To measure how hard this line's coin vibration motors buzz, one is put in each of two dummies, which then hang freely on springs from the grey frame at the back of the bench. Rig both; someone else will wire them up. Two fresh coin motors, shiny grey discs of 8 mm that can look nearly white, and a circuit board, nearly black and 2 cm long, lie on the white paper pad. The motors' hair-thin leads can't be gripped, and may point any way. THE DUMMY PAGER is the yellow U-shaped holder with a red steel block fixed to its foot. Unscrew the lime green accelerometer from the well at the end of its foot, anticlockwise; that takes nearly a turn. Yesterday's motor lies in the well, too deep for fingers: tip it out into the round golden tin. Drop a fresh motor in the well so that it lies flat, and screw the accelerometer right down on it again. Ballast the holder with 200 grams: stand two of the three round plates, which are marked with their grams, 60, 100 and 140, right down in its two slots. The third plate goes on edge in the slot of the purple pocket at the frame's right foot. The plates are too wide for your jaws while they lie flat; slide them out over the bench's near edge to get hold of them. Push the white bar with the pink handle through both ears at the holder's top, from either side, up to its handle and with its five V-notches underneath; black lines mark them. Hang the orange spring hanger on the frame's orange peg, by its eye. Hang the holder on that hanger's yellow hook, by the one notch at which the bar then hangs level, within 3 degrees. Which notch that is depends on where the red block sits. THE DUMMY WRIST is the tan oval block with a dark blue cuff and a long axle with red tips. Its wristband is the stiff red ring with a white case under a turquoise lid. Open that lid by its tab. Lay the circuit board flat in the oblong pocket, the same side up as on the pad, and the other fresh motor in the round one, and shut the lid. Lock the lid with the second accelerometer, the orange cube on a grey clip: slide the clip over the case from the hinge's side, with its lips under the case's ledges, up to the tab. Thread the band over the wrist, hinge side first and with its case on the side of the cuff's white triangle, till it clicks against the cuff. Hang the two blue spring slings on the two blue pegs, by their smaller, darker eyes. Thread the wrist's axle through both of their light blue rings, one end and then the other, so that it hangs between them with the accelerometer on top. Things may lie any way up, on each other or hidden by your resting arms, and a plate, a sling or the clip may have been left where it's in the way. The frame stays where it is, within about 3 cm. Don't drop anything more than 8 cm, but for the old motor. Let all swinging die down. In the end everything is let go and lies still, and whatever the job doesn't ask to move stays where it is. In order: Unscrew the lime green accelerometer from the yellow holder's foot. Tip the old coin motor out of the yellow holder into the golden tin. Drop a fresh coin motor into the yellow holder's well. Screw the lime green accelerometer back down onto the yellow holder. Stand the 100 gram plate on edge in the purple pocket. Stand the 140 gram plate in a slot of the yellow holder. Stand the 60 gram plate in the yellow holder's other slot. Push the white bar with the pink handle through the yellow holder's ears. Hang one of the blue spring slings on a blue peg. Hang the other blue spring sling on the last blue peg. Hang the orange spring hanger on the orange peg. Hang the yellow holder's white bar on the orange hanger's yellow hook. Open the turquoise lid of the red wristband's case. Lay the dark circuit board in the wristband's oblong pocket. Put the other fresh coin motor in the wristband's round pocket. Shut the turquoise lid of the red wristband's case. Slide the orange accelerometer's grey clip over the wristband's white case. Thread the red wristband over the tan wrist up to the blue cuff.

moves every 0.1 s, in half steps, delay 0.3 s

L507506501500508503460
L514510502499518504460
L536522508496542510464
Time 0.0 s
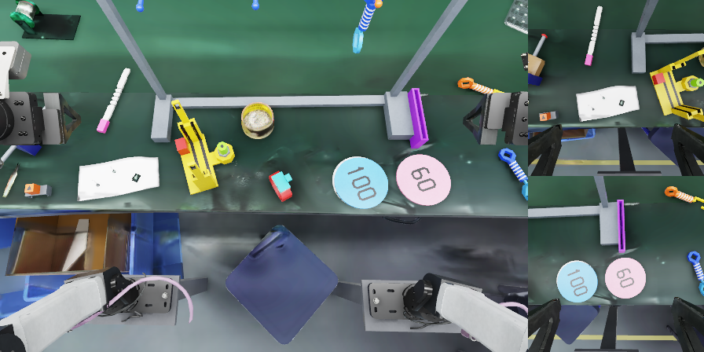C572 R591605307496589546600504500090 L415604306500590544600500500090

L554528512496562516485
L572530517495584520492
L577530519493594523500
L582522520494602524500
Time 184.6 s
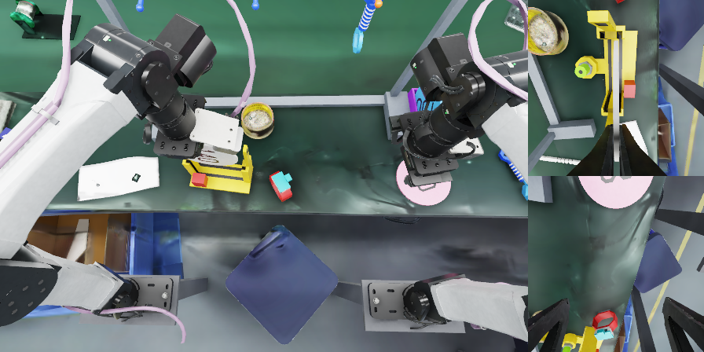C572 R565632298499600501518501402075 L470628304506600505488506401004

L513524495487502499496
L513524495487502499496
L510518495490502499496
L507508495494502497496
L505500494
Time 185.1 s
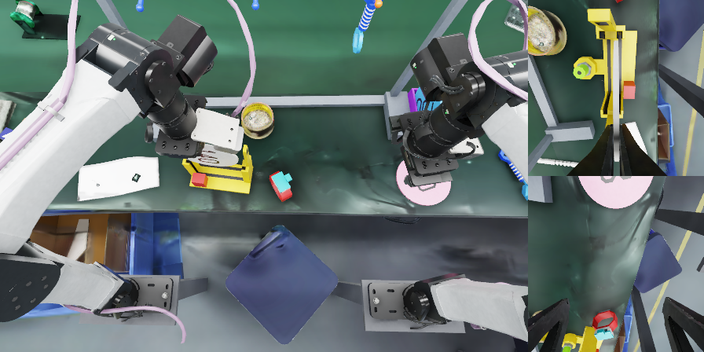C572 R565632298499600501518501402075 L470630305506600503488504401004

L503500494
hold
hold
hold
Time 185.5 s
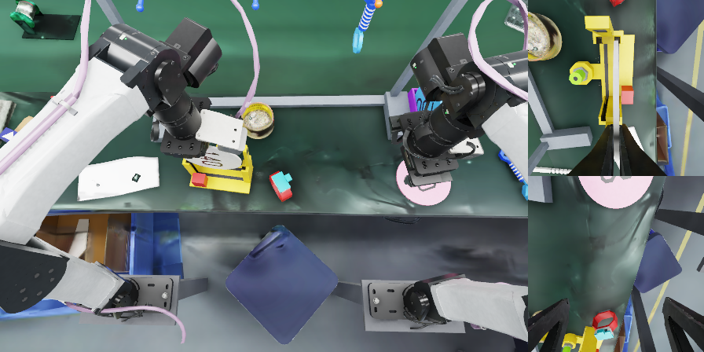C572 R565632298499600501518501402075 L471631304507600500488501401004

hold
hold
hold
hold
hold
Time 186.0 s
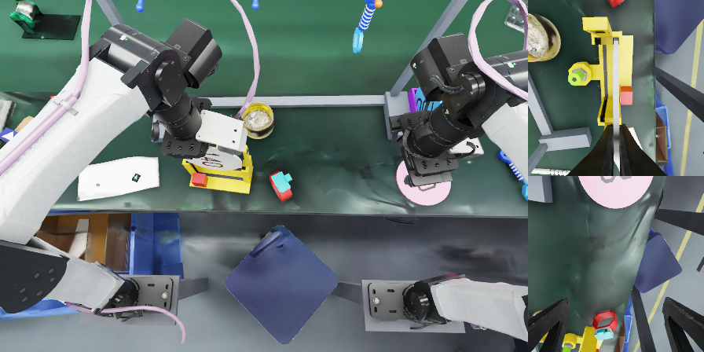C572 R565632298499600501518501402075 L471632304507600499487500401004

L499500501
L499504501
L497506503
L497510503
L497508503
L496508504
L496502502
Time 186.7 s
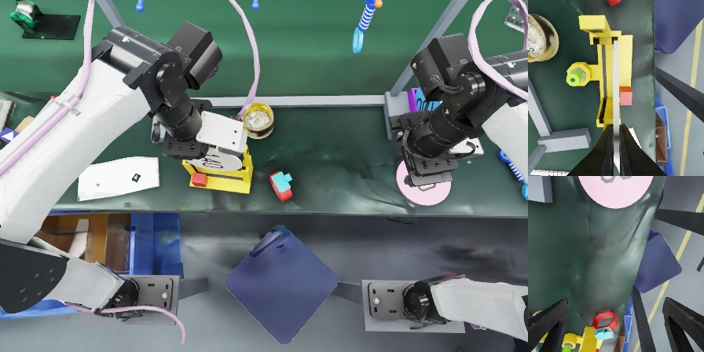C572 R565632298499600501518501402075 L471633304507600499487500401004

L496500502
L496498502
L496498502
L496496502
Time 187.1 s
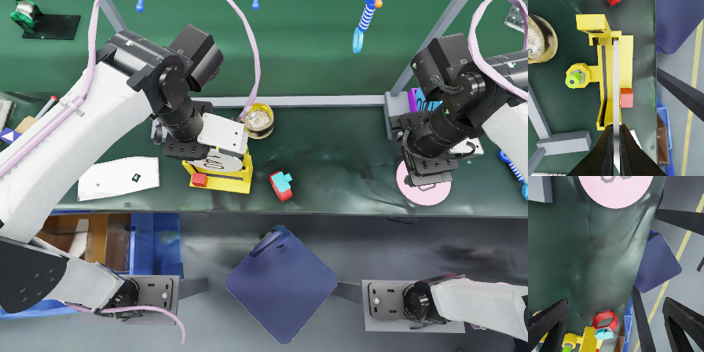C572 R565632298499600501518501402075 L471634304507600499487500401004

L496496502
L496496502
L496496502
L497496503
L499496501
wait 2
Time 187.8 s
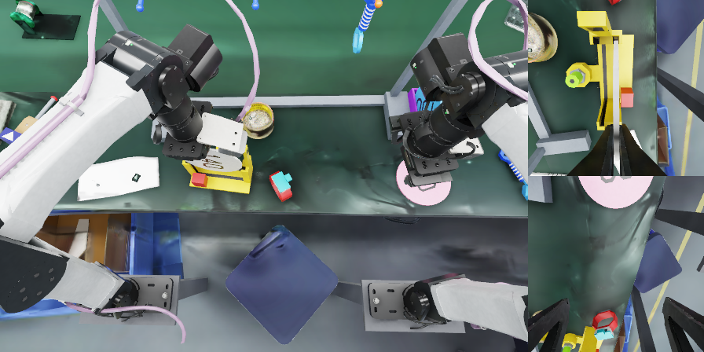C572 R565632298499600501518501402075 L471634304507600499487500401004

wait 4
L500502500
L500504500
L500508500
L500510500499502501496
L500514500
L500516500
L501520501
L500520503
L500520503
L500520503
L500518503
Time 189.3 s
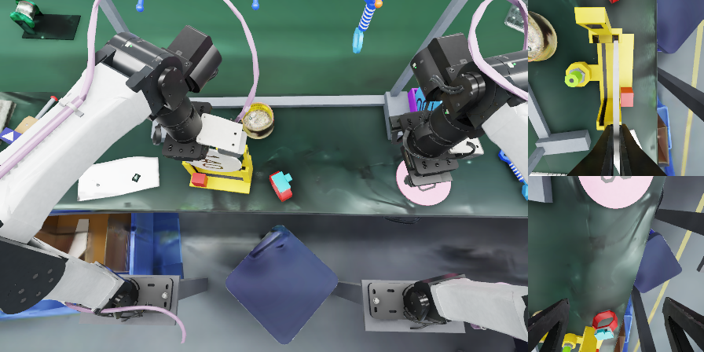C572 R565632298499600501518501402075 L471635304507600499487500401004

L501514501
L501512501
L501512501
L499512501
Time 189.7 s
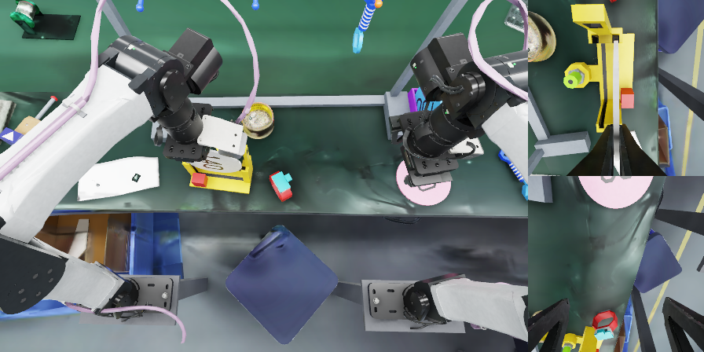C572 R565632298499600501518501402075 L471636304507600499487500401004

L500510500
L500508500
L499506501
L499504501
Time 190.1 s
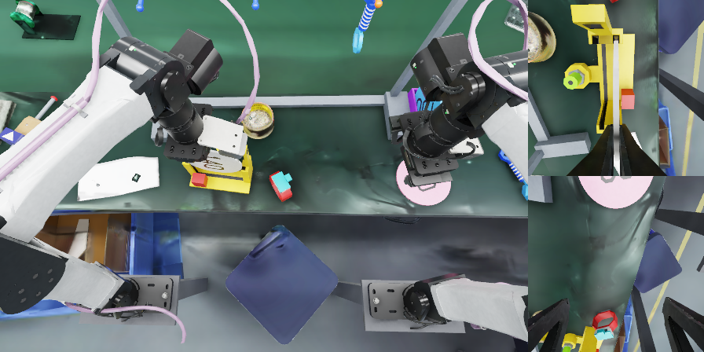C572 R565632298499600501518501402075 L471637304508600499487500401004

L499504501
L499504501
L499504501
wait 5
L500512500
L500522500
L500530500
L499532501
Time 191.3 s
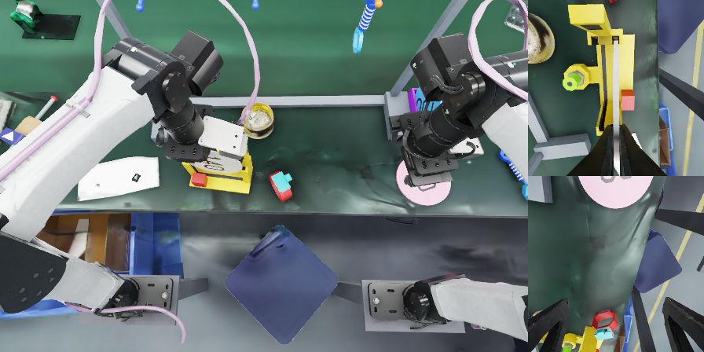C572 R565632298499600501518501402075 L471637304508600499486500401004

L499526501
L499522501
L499518501
L499518501
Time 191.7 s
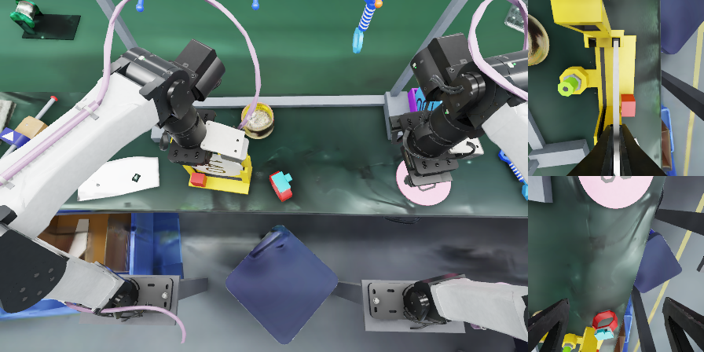C572 R565632298499600501518501402075 L471642304508600498486499401004

L499512501
L499510501
L499510501
L499510501
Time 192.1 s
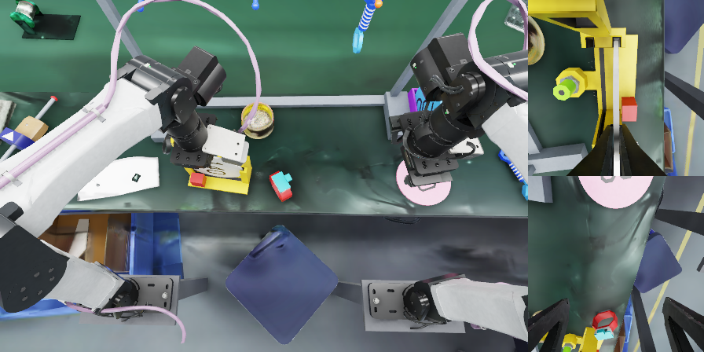C572 R565632298499600501518501402075 L471645304507600498486499401004

L499510501
L499510501
L499510501
L497510500
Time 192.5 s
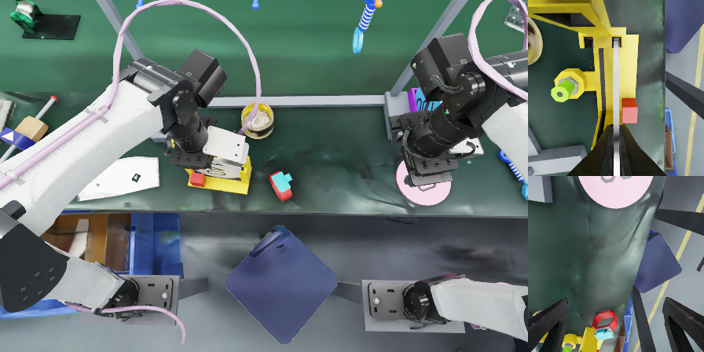C572 R565632298499600501518501402075 L471646304507600498485499401004

L499510499
L499510499
L499510499
L499510499
L499510499
L499510499
L499510499
L499510499
L499510499
L499510499
L499510499501498501514
L499510499501498501509
L499508499500498500507
L503494503
L503492500
L503494500
L503494500
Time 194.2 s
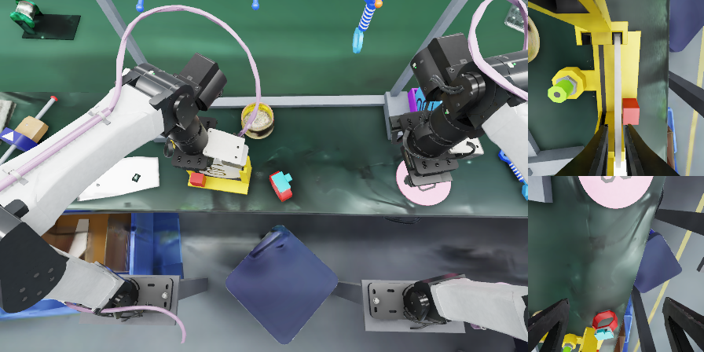C572 R565632298499600501518501402075 L470648304506600499486500401013

L503494500
L503494500
L503494500
L503494500
L501494499
L500496497
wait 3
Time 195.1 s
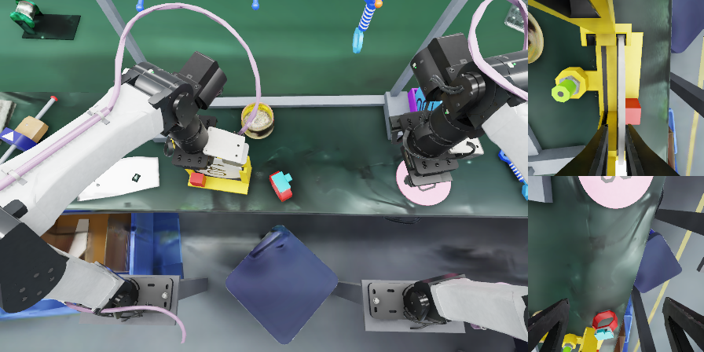C572 R565632298499600501518501402075 L471648305507600500486501401013

hold
hold
hold
R509510505 L500492500
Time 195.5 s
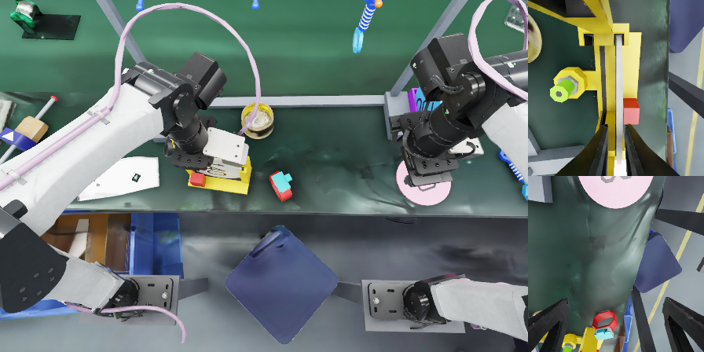C572 R565632298499600501517502402075 L471648305507600499486500401013

R516520509 L500484500
R543548518 L499476501503500500500
R563574523500496500500 L497472500
R591594519501494499500 L496470499
R604602517504490498500 L494468497
R615596505507486498500 L494466497
R620588499508484500500 L494468497
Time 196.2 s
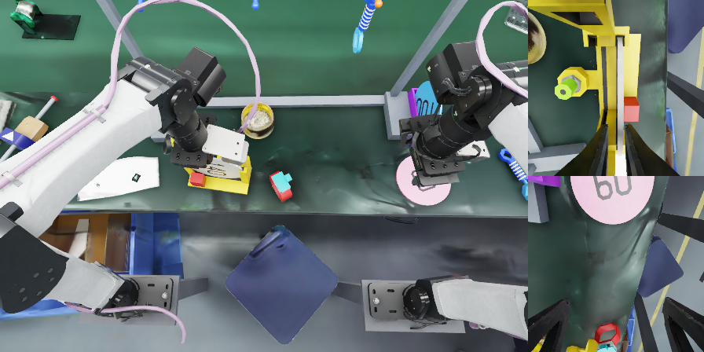C572 R573639299500600500514500401075 L471645305507600499486500401013

R629578496510480498500 L493468496
R634572495508478497500 L493468496503500500500
R619556533508478497500 L493468496
R602542569507476495500 L494468495
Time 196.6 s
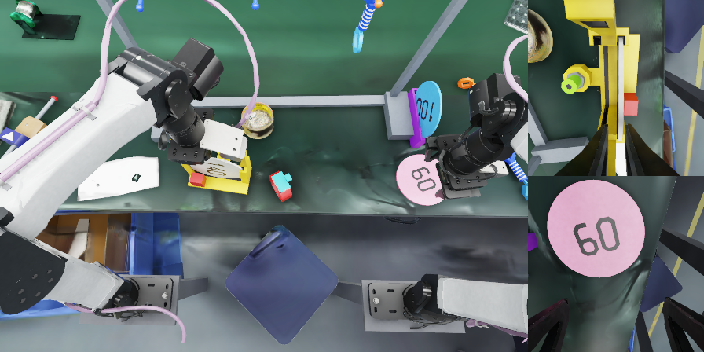C572 R593654296499600498512499401075 L471641305507600500487501401013

R566534585507478495500 L496472496
R539530582510482495500 L496480496
R516530547507488495500 L496488496
R505532524506492497500 L494492497
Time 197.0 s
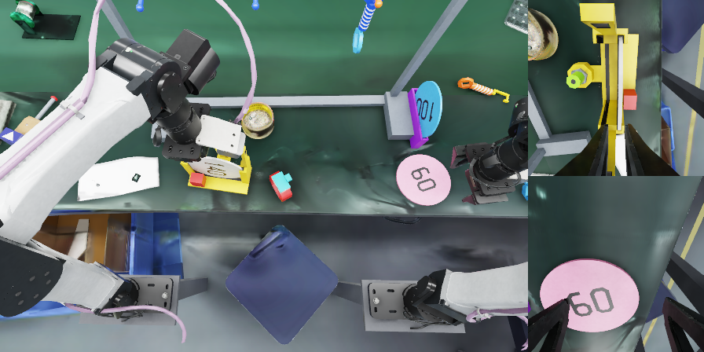C572 R612664299498600498516499401075 L470636305508600501487502401013

R503520514506496497500 L496492499
R500514508 L497492500
R499510504 L499494501
R496510502 L499496501
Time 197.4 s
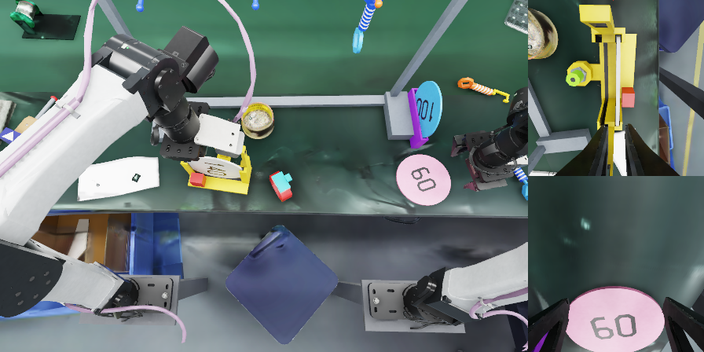C572 R615668306499600501520502402075 L470635305507600500487501401013

R496510499
R496510499
R496508499
R497506500
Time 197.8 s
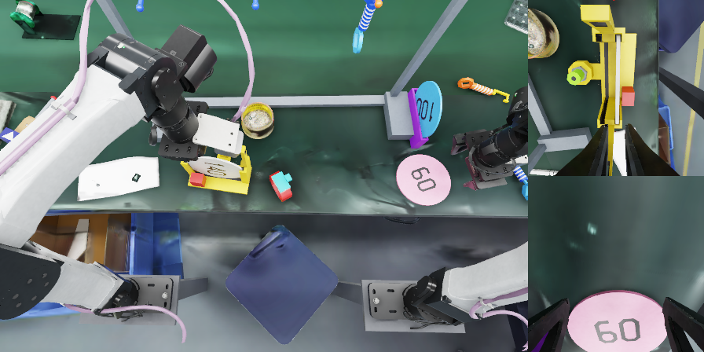C572 R616669307500600503520503402075 L470634304508600501487502401013

R497504500
hold
hold
hold
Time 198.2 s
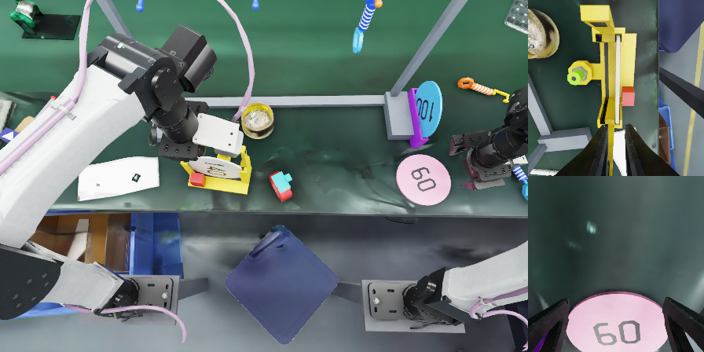C572 R615670307500600503521503402075 L470634304508600501487502401013

hold
R499510499
R497520497497498500500
R497520497
R499520501
R500516503
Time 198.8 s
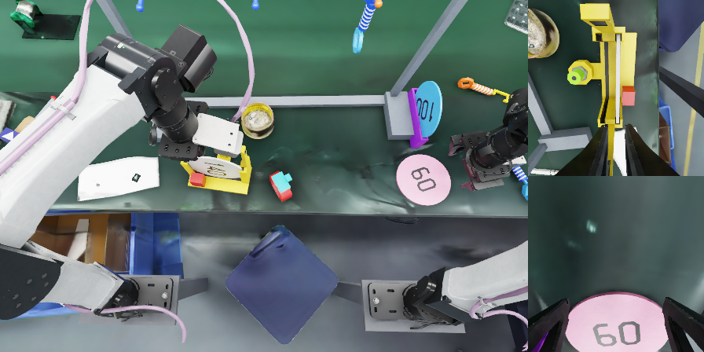C572 R615671307500600503522503402075 L469634304507600501487502401013

R501516501
R501512501
R503512503
R504512504
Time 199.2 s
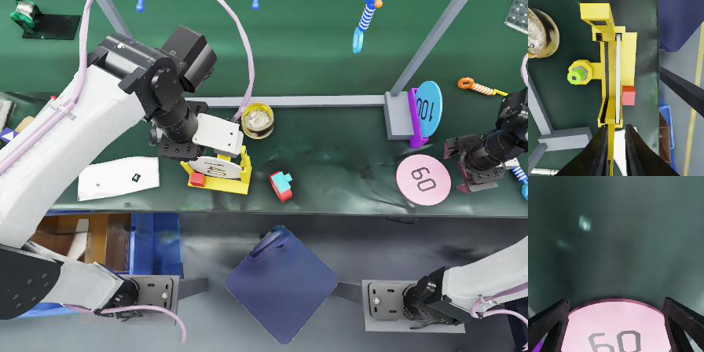C572 R614674307499600501522502403075 L469634305507600501487502401013

R503512503
R503512503
R501508501
R501508501
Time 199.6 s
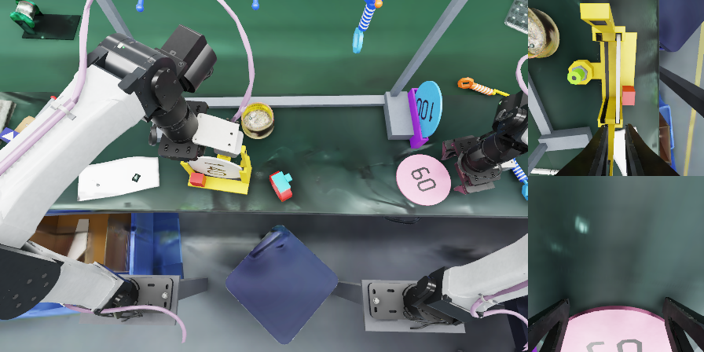C572 R614676307499600502523502403075 L469634305507600501487502401013

R501508501
R503508500
R503508500
R501508499
R501508499
R501508499
R501508499
R501508499
R501508499
R501508499
R501508499
R496506496
R491506495
R486504495
R481502494
R476500494
R469500493
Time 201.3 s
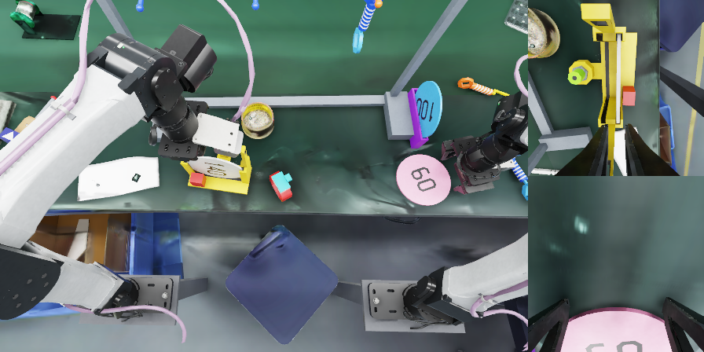C572 R614676307500600502523501403075 L469634305507600501487502401013

R460500490
R451500485499502507500
R445500483498504509500
R442500480499504510500
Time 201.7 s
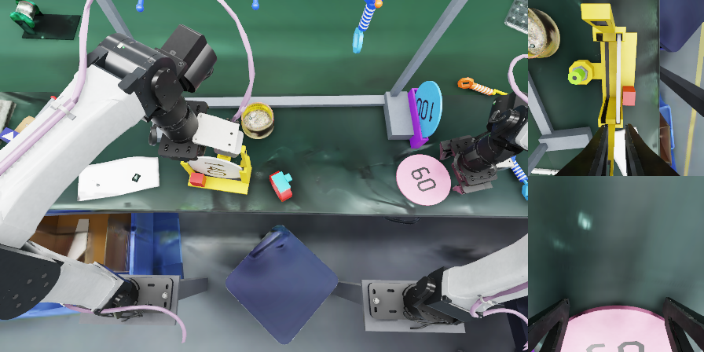C572 R613676307504600502523502403075 L469634305507600501487502401013

R441500479498506511500
R441500479496506513500
R441500479496508513500
R440500477496508513500
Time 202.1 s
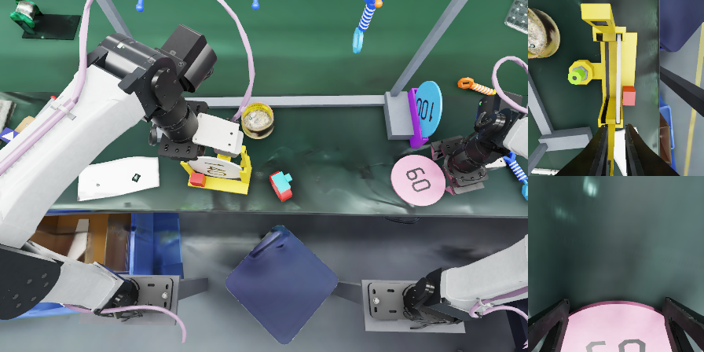C572 R608676307506600503525502403075 L469634305507600501487502401013

R438500476498508514500
R438500476498508514500
R440500477496508516500
R440500477495506514500
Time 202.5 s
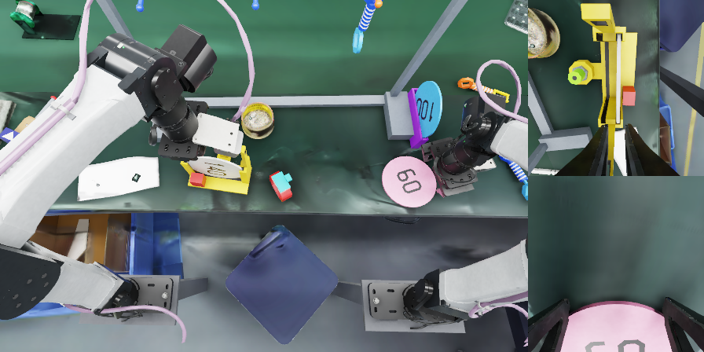C572 R603676306507600503525502403075 L469634305507600501487502401013

R438500476495506514500
R437500474495508514500
R438500473495508514500
R441500473495508514500
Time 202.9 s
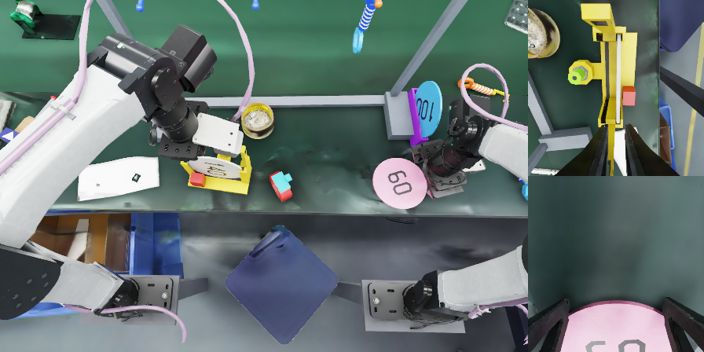C572 R597676305507600504526502403075 L469634305507600501487502401013

R441500473495508514500
R441500473495508514500
R441500473495508514500
R441500473495508514500
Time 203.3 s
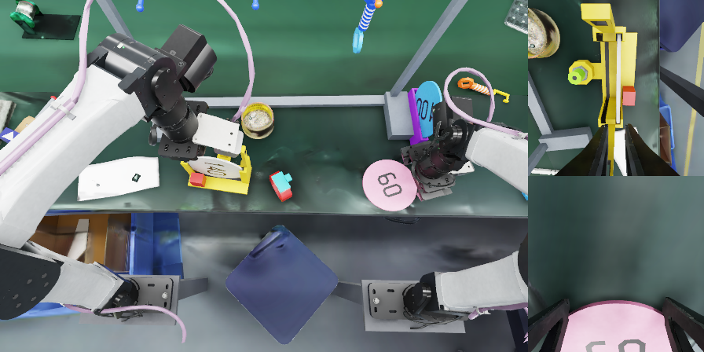C572 R591676303506600504526502403075 L469634305507600501487502401013

R442500474495508514500
R442500474495508514500
R442500474495508514500
R442500474495508514500
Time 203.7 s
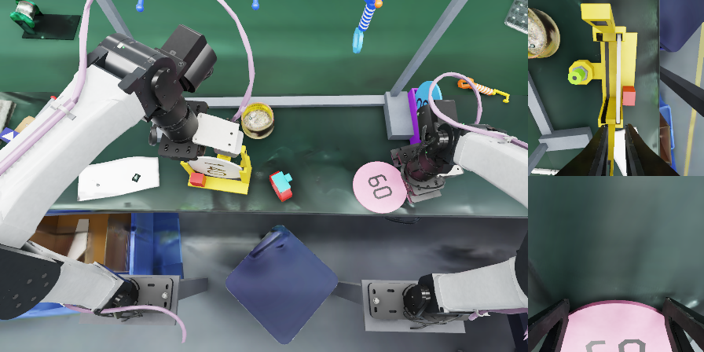C572 R584676302506600504526503403075 L469634305507600501487502401013

R441500473495508514500
R444500473493508513500
R444500473493508513500
R444500473493510513500
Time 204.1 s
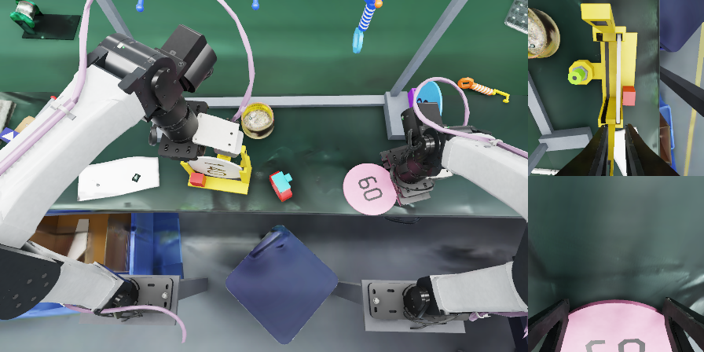C572 R578676301506600504526503404075 L469634305507600501487502401013

R444500473493510513500
R444500473493510513500
R445500474493508513500
R445500474493508513500
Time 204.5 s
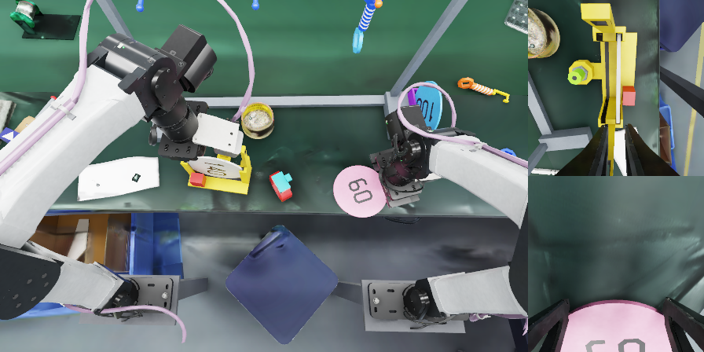C572 R572676299506600505526503404075 L469634305507600501487502401013

R447500475495508512500
R448500477495508512500
R448500477495510512500
R449500478493510510500
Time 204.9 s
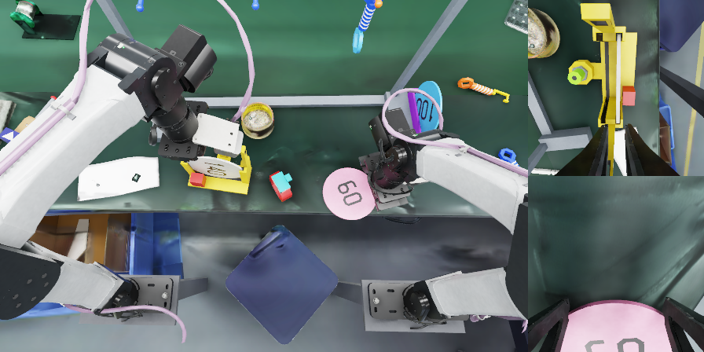C572 R566676298505600505526503404075 L469634305507600501487502401013

R500500500500500500500
R500500500
R506500503
hold
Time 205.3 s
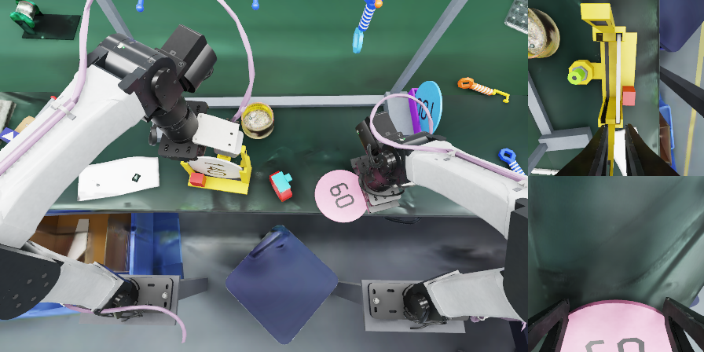C572 R561676296505600505526504404075 L469634305507600501487502401013

hold
R499500499499498501500
R496500496
R491500495499496501500
R488500492499494501500
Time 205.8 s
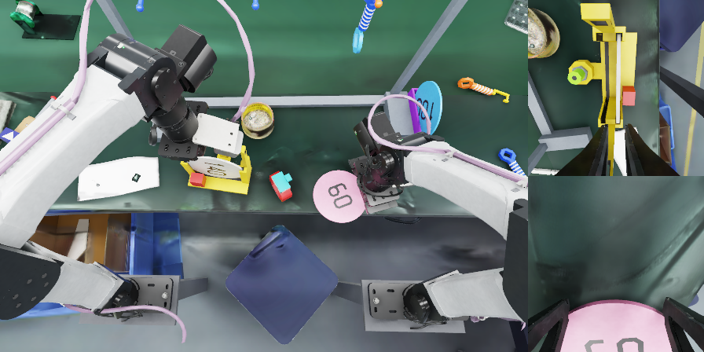C572 R561676296504600505527503404075 L469634305507600501487502401013

R487500491497492503500
R483500489497492503500
R480500487496490504500
R478500485496490504500
R477500484495492506500
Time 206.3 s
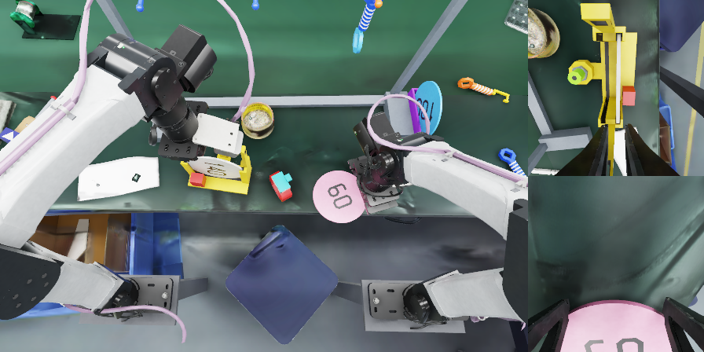C572 R561676296504600505529503404075 L469634305507600501487502401013

R472500483493492507500
R474500481495492509500
R474498481495494509500
R478498483493496507500
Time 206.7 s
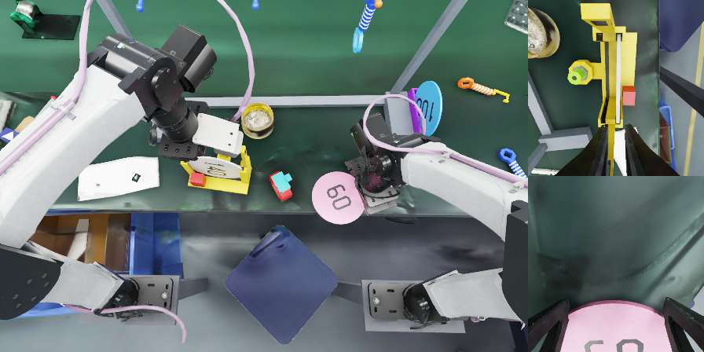C572 R560676296505600506533503406075 L469634305507600501487502401013

R479498484493496507500
R482498484493498507500
R485498486495500506500
R485498486495500506500
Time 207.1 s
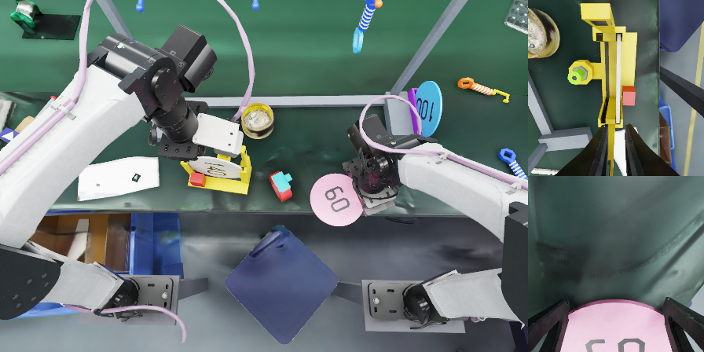C572 R558676296504600505536503407075 L469634305507600501487502401013

R485498486495500506500
R490498488495500506500
R494498489496500504500
R497498492
